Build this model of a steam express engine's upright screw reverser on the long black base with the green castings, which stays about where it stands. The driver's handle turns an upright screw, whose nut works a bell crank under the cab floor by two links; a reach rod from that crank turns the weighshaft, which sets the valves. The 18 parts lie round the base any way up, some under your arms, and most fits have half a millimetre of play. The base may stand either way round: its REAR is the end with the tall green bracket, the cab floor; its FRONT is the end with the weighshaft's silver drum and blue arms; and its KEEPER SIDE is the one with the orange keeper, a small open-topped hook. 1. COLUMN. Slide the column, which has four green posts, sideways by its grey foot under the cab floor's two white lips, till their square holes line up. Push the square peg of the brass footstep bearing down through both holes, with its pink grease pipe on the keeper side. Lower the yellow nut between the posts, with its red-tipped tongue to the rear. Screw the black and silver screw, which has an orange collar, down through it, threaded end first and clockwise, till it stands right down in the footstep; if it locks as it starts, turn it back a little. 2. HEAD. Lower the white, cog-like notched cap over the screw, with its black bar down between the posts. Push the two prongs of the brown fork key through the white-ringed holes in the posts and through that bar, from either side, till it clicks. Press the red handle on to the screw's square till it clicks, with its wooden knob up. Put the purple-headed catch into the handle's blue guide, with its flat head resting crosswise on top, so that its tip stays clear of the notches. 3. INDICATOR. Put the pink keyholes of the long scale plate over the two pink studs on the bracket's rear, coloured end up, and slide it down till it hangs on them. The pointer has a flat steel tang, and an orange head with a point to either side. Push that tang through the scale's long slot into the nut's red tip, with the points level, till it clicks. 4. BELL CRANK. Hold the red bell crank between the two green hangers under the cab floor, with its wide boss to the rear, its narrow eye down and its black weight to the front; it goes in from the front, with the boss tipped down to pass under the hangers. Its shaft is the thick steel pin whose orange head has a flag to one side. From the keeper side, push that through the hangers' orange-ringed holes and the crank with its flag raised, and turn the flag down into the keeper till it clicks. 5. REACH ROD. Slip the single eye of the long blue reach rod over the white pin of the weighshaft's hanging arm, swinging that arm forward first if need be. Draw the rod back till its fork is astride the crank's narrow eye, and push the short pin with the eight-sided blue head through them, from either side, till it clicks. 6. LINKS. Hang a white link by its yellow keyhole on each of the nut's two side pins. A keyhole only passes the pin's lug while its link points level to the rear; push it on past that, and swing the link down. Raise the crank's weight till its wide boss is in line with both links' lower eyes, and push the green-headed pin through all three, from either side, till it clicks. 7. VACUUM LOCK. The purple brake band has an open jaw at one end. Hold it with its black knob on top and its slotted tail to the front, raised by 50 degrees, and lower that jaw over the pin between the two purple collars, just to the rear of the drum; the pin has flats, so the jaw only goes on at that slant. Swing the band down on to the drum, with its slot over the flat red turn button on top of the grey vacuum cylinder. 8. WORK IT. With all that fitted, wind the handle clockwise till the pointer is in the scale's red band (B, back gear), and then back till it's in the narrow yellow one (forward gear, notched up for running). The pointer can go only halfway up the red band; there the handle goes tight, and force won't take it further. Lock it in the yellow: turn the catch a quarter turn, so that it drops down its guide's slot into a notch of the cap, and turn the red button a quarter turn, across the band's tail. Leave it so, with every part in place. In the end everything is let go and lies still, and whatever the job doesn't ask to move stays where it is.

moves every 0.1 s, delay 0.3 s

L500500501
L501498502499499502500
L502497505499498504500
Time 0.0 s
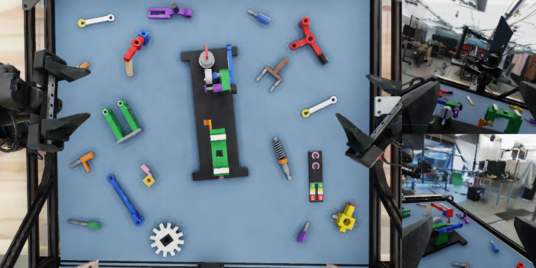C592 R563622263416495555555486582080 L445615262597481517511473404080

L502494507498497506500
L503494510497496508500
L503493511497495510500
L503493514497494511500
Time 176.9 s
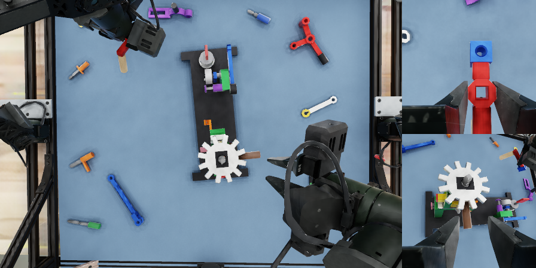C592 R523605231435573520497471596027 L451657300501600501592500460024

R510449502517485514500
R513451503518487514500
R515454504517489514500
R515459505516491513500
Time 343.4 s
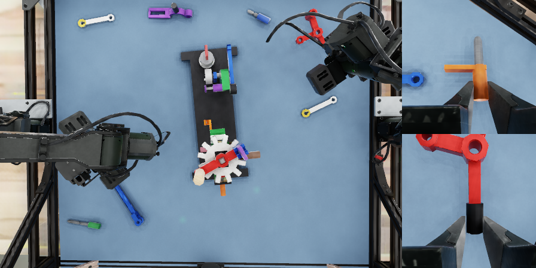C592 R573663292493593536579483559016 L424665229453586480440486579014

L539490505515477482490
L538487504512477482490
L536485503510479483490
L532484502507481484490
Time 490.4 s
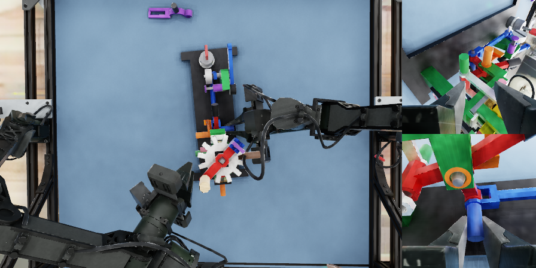C592 R509669246415550485489511599013 L489646225542562567492429570029

R500500499501499500517
R500500500500499500517
R500500500500500500514
hold
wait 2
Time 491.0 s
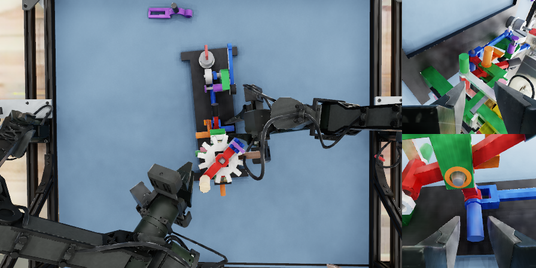C592 R509669246415550485488510599028 L489646225542562567492429570029

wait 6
R506496501
R519488503
R530484505
R527488504
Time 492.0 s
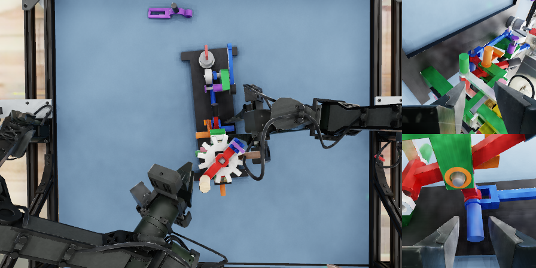C592 R509668246415550485489510599028 L489646225542562567492429570029

R514495501
R503499500
hold
hold
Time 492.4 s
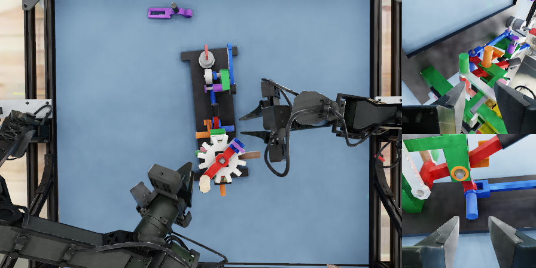C592 R518663248415550485489510599028 L489646225542562567492429570029

hold
R500501500500500500477
R500500500500500500477
R500500500500500500487
hold
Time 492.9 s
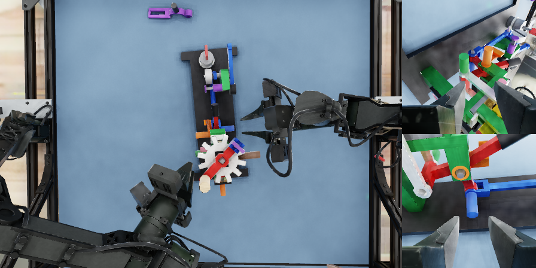C592 R519663248415550485489510599024 L489646225542562567492429570029

hold
hold
hold
hold
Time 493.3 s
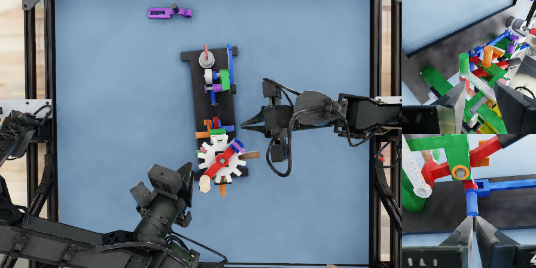C592 R519663248415550485489510599003 L489646225542562567492429570029

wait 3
R497497495502500503500
R494494491503500506500
R496496493502500505500
R495493490503501508500
R494488482504501512500
R494483477504501515500
R497482478502502515500
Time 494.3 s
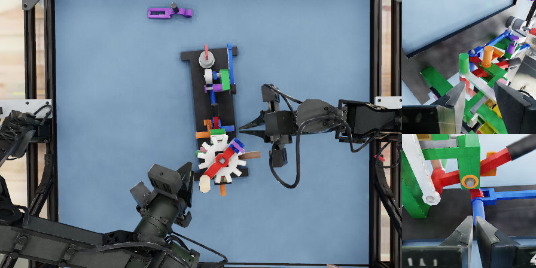C592 R517661246412545486488507599003 L489646225542562567492429570029

R500484481501501512500
R502487485500501510500
R501493493500501505500
R500497497
